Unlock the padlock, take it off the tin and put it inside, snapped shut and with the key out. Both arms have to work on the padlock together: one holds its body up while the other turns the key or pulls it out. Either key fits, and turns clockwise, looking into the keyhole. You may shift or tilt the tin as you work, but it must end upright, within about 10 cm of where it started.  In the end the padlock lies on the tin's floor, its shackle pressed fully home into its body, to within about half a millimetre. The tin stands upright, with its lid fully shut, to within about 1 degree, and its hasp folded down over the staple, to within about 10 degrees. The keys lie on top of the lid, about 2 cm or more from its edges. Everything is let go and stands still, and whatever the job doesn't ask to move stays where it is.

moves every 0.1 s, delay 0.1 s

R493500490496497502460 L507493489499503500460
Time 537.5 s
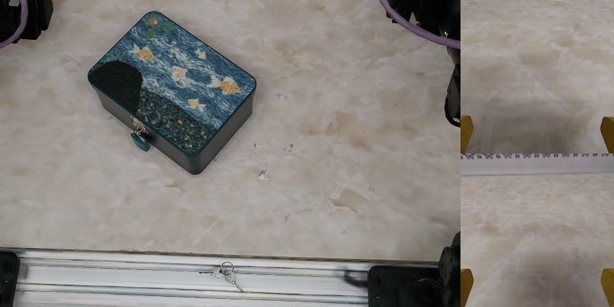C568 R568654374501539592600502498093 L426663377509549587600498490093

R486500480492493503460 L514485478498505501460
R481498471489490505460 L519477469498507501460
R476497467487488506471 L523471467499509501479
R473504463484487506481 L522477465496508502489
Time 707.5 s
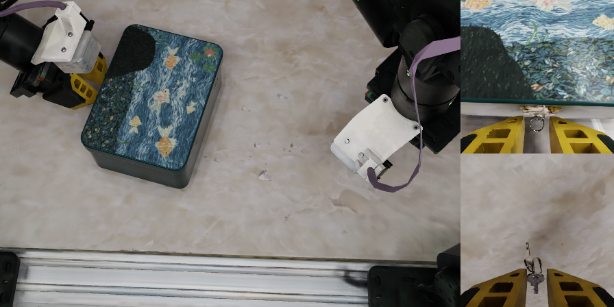C568 R553654321516598513432501573012 L462668338573565481475499403021

R459487503501491501490 L478493503500497501514
R468488502501495501490 L480492502
R471489501500497500490 L479487501500496503521
R469489499499496499490 L477482502500494504521
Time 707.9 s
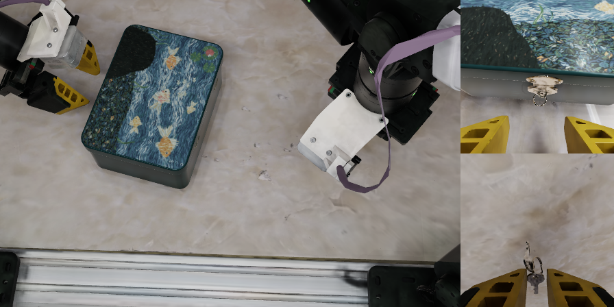C568 R542651323513598517425498566012 L457667339574565483479498402044

R460487499499494499490 L472477504501492506511
R470489500500496500490 L477478504502494505500
R472490499500496500490 L478475503503494506500
R470490499499495499490 L478473503502493507500
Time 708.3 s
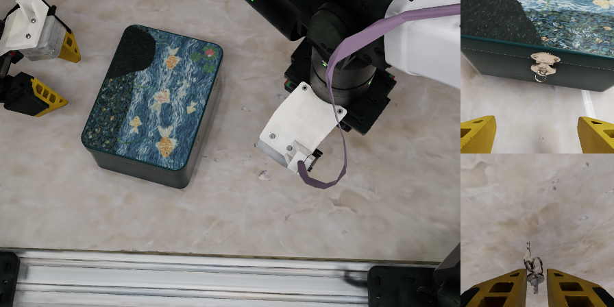C568 R530648324510598518420497560012 L452665340573567488487496401059

R460488499500493499490 L474468504503491508500
R469491500500495499490 L479472503502493507500
R471494499500495499490 L478473502501492507500
R469497499499495498490 L477473500500491507500
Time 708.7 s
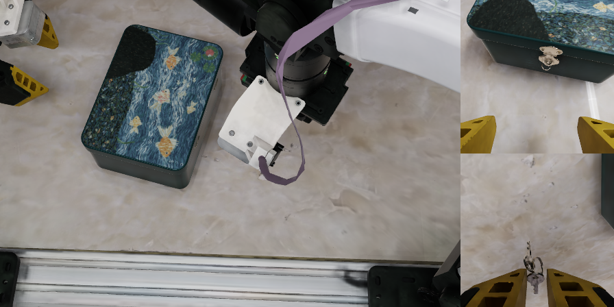C568 R519645325508598520415496553012 L446659342571570495494498400059

R460497500500493498490 L473469501500489508500
R469498500500495499490 L478472501501491507500
R470500500500495499490 L486479500500495505500
R467501501500494499490 L491487497500497504500
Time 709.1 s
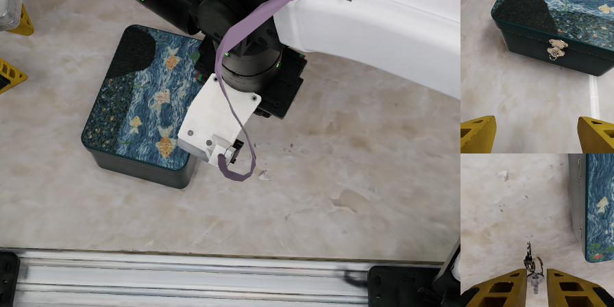C568 R508644326506598520412496547012 L441654343569573501503499400059

R457502502501492499490 L493489498500498503500
R467503500500493499490 L493489499501498503500
R468503500500493498490 L493489499501498503500
R466502502501492499490 L494490500501499503500
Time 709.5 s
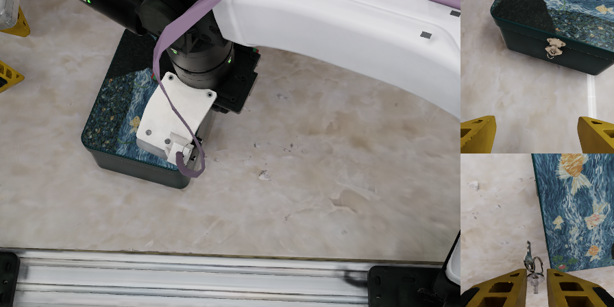C568 R496644328504598521409495541012 L440653342568573501504497400059

R456503502501489499490 L496492501
R468505500500491498490 L498497500
R478513505500493497490
R486519509500495497490
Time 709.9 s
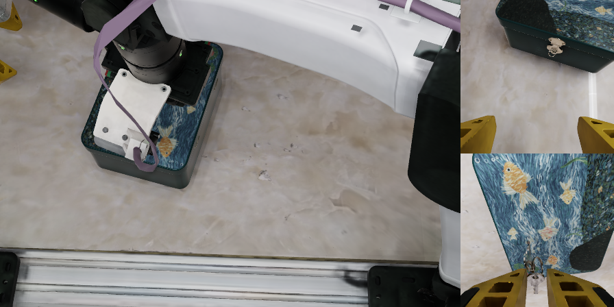C568 R484645329501598522406494534012 L439651343566575502505498400059

R488520511500496497490
R488520514501497499490
R488516515501497501490
R489514516502498502490
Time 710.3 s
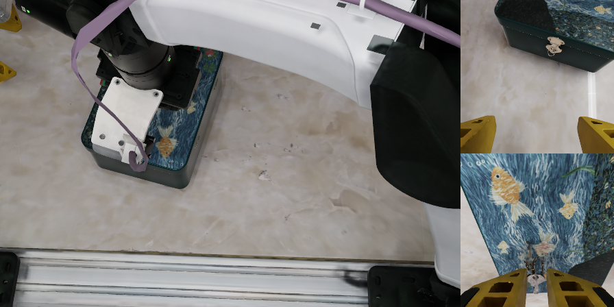C568 R483651330505598520405498531012 L439651342566575502505497400059

R492514515
R492515513
R493515511
R496516510
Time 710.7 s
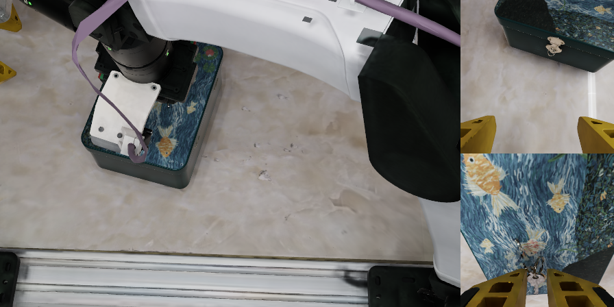C568 R481652334503598522405496530012 L439651342566575502505497400059

R497517510
R499518509
R500517506
R500516504
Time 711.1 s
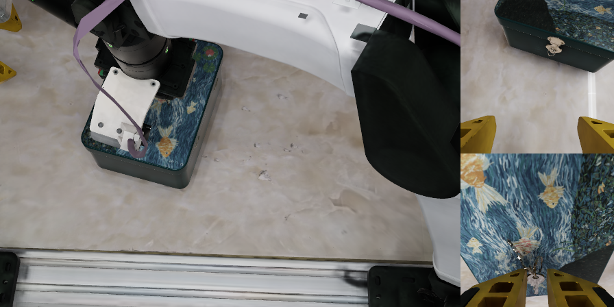C568 R481654335502597522405495530012 L439651342566575502505497400059

R499513504
R499513504
R499513503
R499512503
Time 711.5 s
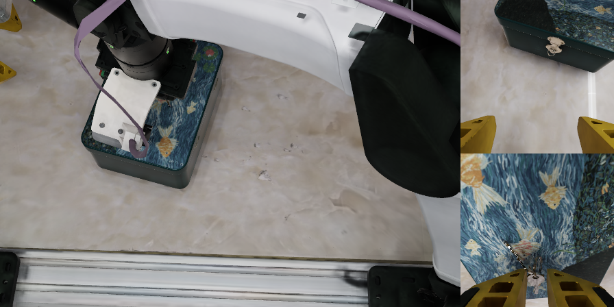C568 R481655336502597522405495530012 L439651342566575502505497400059

R500511503
R501507502
R501503501
hold
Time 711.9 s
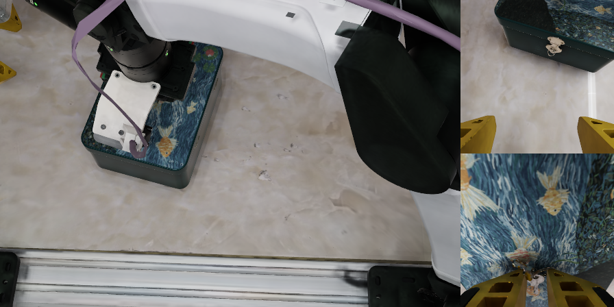C568 R481657337502598522405496530012 L439651342566575502505497400059

hold
hold
hold
hold
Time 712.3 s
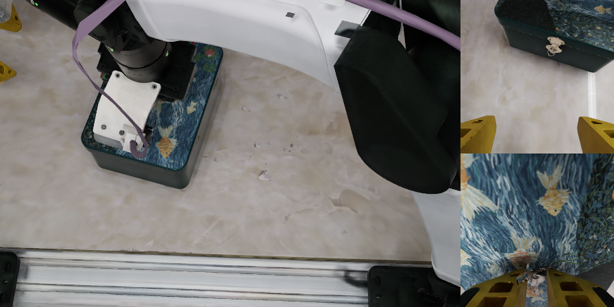C568 R481657337502597522405496530012 L439651342566575502505497400059

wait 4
R501500500500500500514
R500500500500500500508
R501500500500500499506
R502500499
R502500498
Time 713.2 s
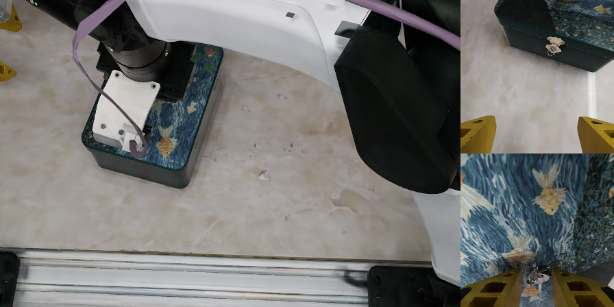C568 R480657337502597523405495529020 L439651342566575502505498400059

R502500499
R502500499
R502499499499500499514
R502498499499500499514
R502495498499500499510
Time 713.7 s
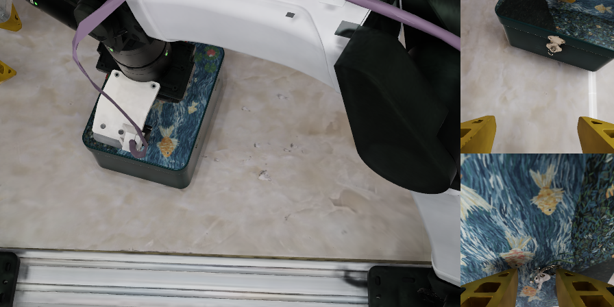C568 R480657337502597523405495529030 L439651343566575502505498400059

R502493498
R502493499
R500493499
R497492501
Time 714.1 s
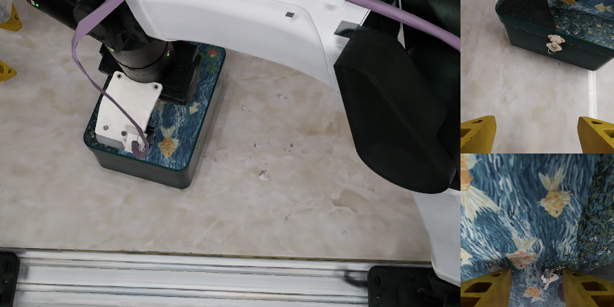C568 R481657336504598522404497529035 L439651343566575502505498400059

R497492501
R496492501
R496492501
R495493502
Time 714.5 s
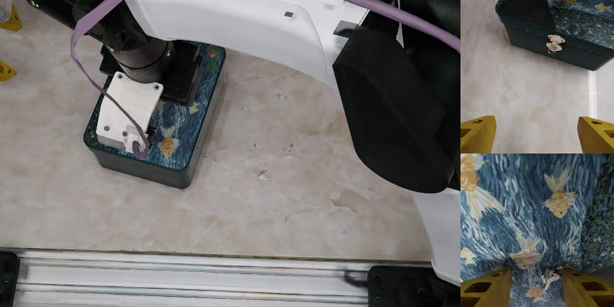C568 R482657336505598521404498529035 L439651343566575502505498400059

R496494502
R497496501
R498498500
R499498500
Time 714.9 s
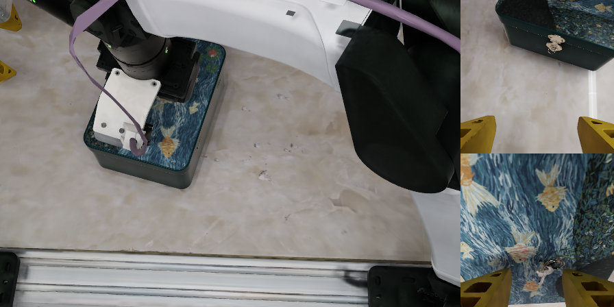C568 R481656337504598522404497529035 L439651343566575502505498400059

R499498501
R499498501
R499498501
R499498501
R499498501
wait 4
R498497495
R497496489
R500496483
R503496480
R509497479
R514498482
R515499487
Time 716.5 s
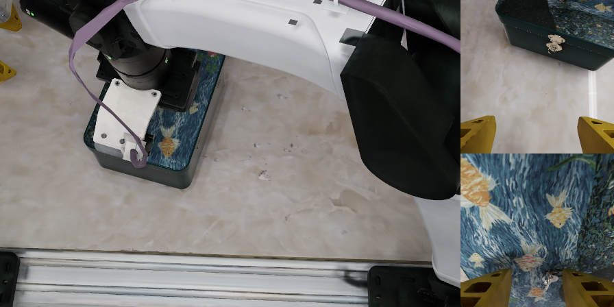C568 R482656333505598521404498529035 L439651343566575502505498400059

R512500491501501503500
R509502493501501503500
R508503494501501503500
R506501496502501503500
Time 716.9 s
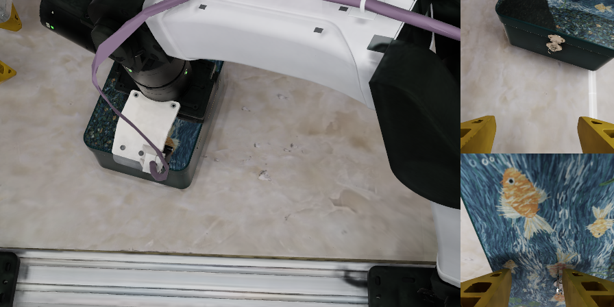C568 R487657330506598521404499529035 L439651343566575502505498400059

R507501495501501503500
R508493496
R508486497
R510475499
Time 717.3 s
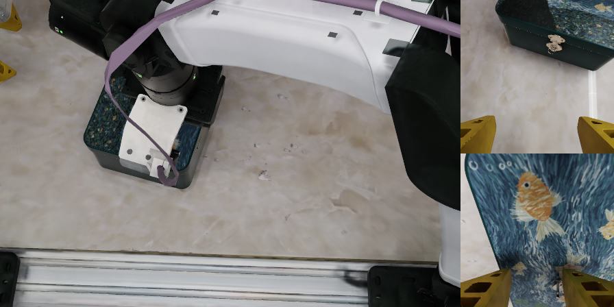C568 R488656329504598521404498529035 L439651343566575502505498400059

R514468501
R512472501
R509480499
R507490496
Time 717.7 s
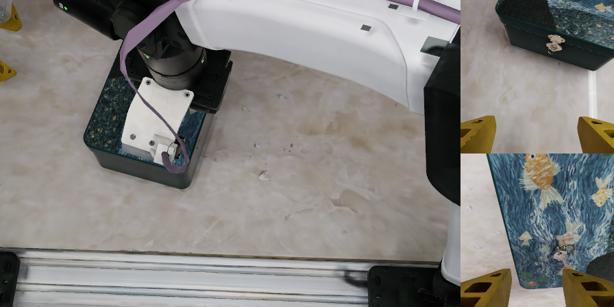C568 R490650331502597523405495531035 L439651343566575502505498400059

R506495495
R505495496
R504495496
R503495497
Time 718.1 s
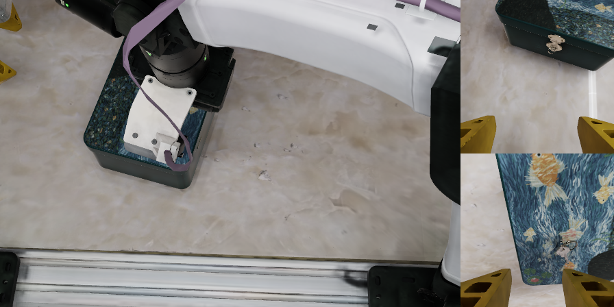C568 R491649331503597522405496530035 L439651343566575502505498400059

R502496497
R502498498
R501501498
R500502498
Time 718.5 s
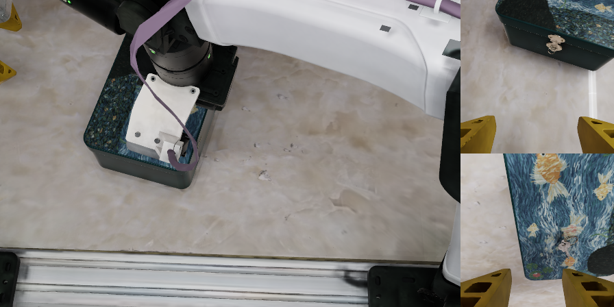C568 R491647330503597522405496530035 L439651343566575502505498400059

R500502499
R500502499
R500502499
R500502499
R501502499
R501502500
R501502500
R500502499
R500502499
R500502499
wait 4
R500500501501520504500
R500500501501539509500
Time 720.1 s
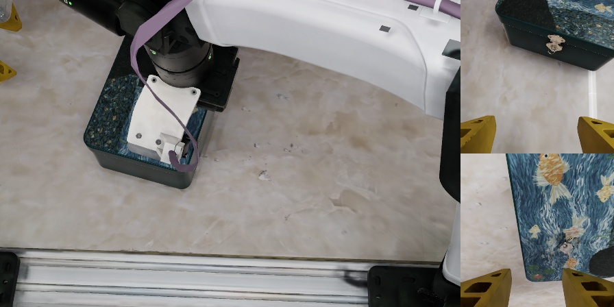C568 R492648330503598522405496531035 L439651343566575502505498400059

R500500501501559513500
R500500501501570516500
R500500501501577518500
R500500501501581518500
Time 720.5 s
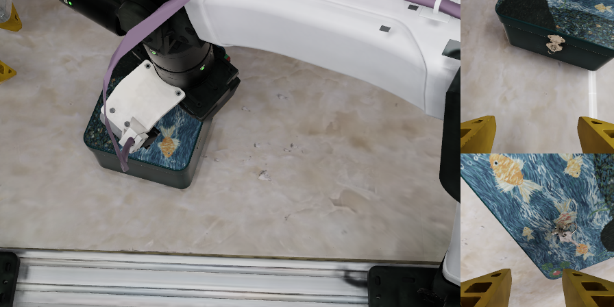C568 R492648330503598522432486572035 L439651343566575502505498400059

R494502504495561515500
R489502505490540513500
R485503507487522511500
R485502508490513508500
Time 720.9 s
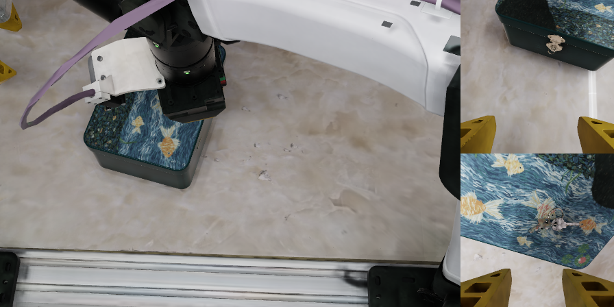C568 R491648330500599517481483597035 L439651343566575502505498400059

R485504506491508507500
R486505503491505506500
R485504505490504506500
R484504507490504506500
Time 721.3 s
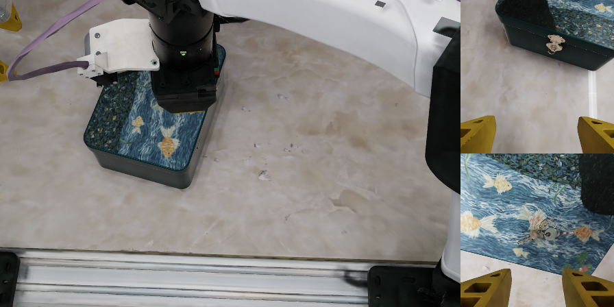C568 R489648331494599509489491599035 L439651343566575502505498400059

R484504507490503506500
R487504505492502505500
R490503503494501503500
R492503503496501502500
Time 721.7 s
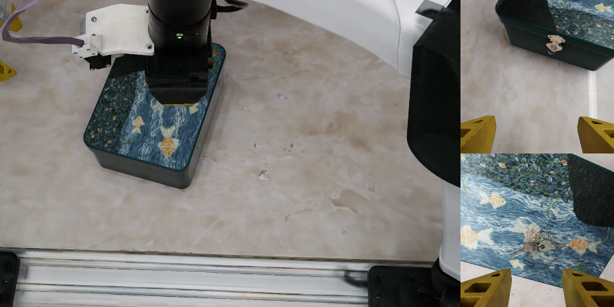C568 R486649332489599501492498600035 L439651343566575502505498400059

R493503503
R493503504
R494503505
R495503505
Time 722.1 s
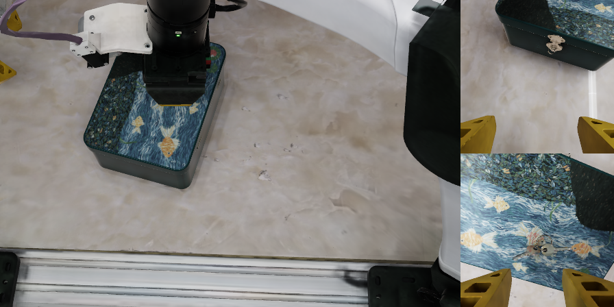C568 R485649332488599499493500600035 L439651343566575502505498400059

R497502503
hold
hold
hold
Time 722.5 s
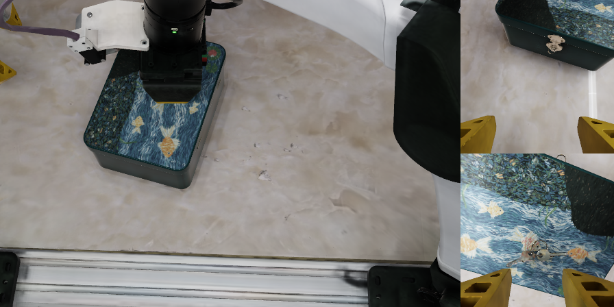C568 R484649333487599498493501600035 L439651343566575502505498400059

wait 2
R500505500
R501510500
R501513500
R501516500
R501517500
R499516501
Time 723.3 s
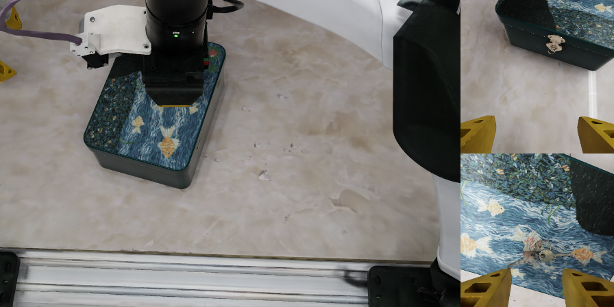C568 R485651333488599497493502600035 L439651343566575502505498400059

R499516502
R499516502
R499515501
R499514501
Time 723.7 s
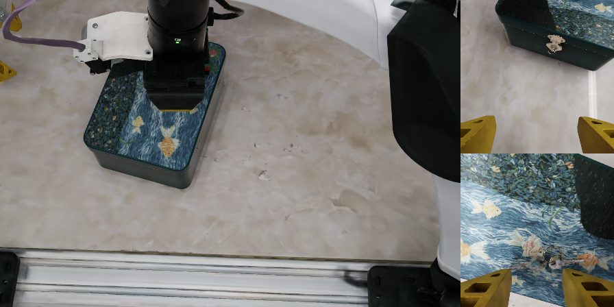C568 R485654333488599497493502600035 L439651343566575502505498400059

R499512501
R499511501
R499510501
R500509501
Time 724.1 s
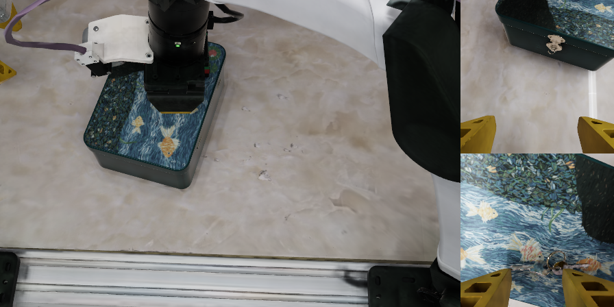C568 R485655333488599498493502600035 L439651343566575502505498400059

R500503500
R500497500
R500486500
R499475501
R500478501
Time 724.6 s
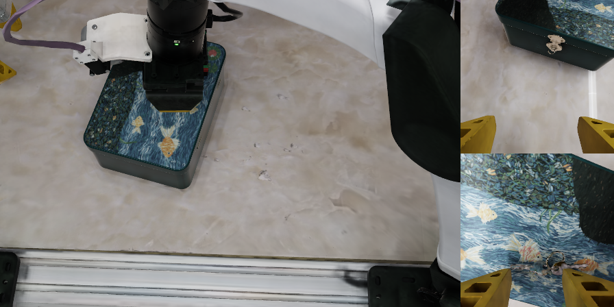C568 R484653333487599498493501600035 L439651343566575502505498400059

R503487498
R506497496
R506499497
R504499498
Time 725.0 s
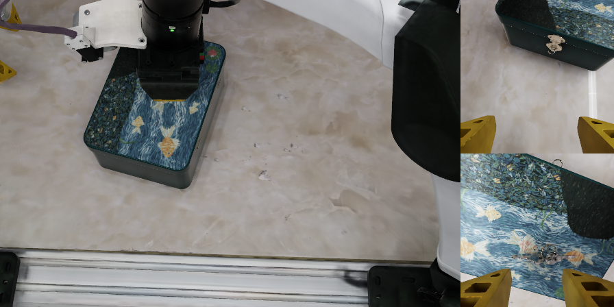C568 R484649334487599499493500600035 L439651343566575502505498400059

R503499499
R502499499
R502499499
R502499499
R502499499
R502499499
R502499500
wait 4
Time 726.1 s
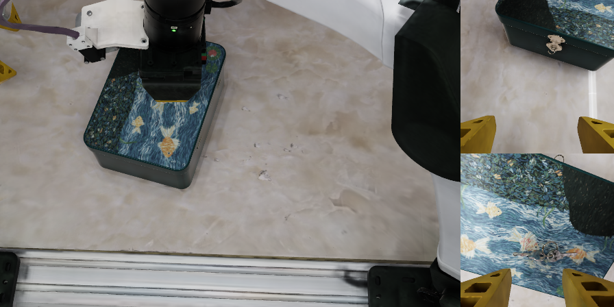C568 R484650334487599498493501600035 L439651343566575502505498400059

R500498499
R500498499
R500497500
R499497500
R499497500
R499498500
R499498500
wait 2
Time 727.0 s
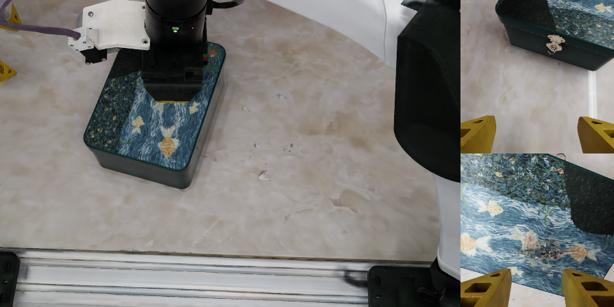C568 R485649333487599498493501600035 L439651343566575502505498400059

hold
R513494500501503501524
R527489500501506502524
R536486500501508502513
R538486503501510504500
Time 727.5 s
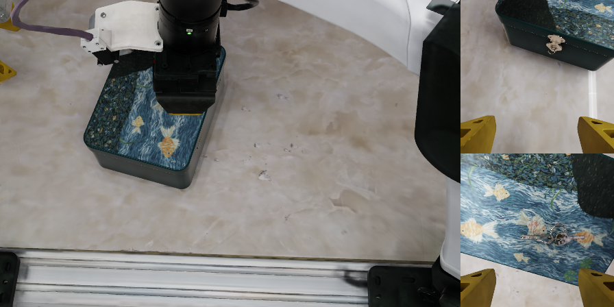C568 R490647332487599498496501600059 L439651343566575502505498400059

R538491502501510504500
R537497500499509503500
R535498502500509503500
R535498503500509504500
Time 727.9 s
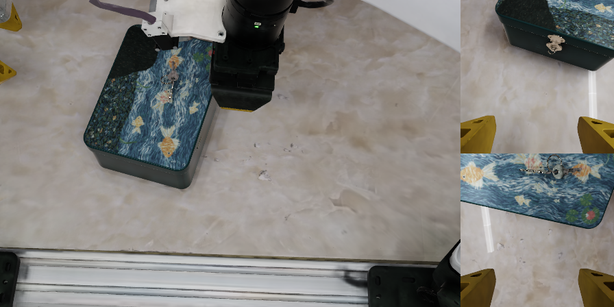C568 R505642331485599501506500600059 L439651343566575502505498400059

R534500502500509504500
R535500502501508505500
R534500502501507505500
R532500502501506504500
